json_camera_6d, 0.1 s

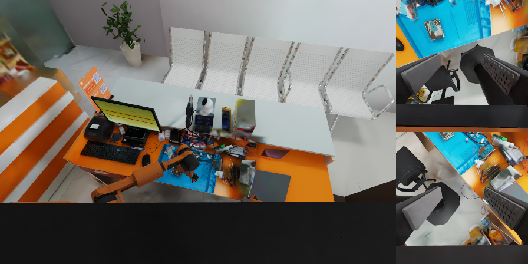R 201 359 855, -26 22 94, 80 -49 34, 73. L -62 254 958, 0 56 83, 87 41 -28, 72. Base. Camera 1189, 0 -56 -83
{"right": {"position": [0.201, 0.359, 0.855], "rotation": [-0.541, -0.840, 0.049, 0.800, -0.495, 0.340], "gripper": 0.073}, "left": {"position": [-0.062, 0.254, 0.958], "rotation": [0.495, -0.722, 0.484, 0.869, 0.410, -0.277], "gripper": 0.072}, "base": [0.000, 0.000, 0.000]}

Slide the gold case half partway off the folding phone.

{"right": {"position": [0.200, 0.359, 0.854], "rotation": [-0.540, -0.840, 0.049, 0.800, -0.495, 0.340], "gripper": 0.073}, "left": {"position": [-0.062, 0.254, 0.958], "rotation": [0.495, -0.722, 0.484, 0.869, 0.410, -0.277], "gripper": 0.072}, "base": [0.009, -0.001, 0.012]}
